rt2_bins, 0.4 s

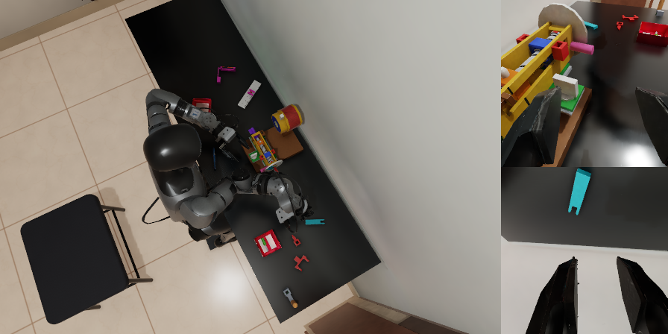R 346 -260 127, 46 -22 -86, 12 97 -19, 31. L 223 38 111, 37 -88 -30, -92 -39 0, 60. Camera 87 -322 1257, 12 25 -96, 90 -44 0

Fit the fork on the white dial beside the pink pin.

0 123 121 110 142 134 110 152 128 128 128 128 128 128 63
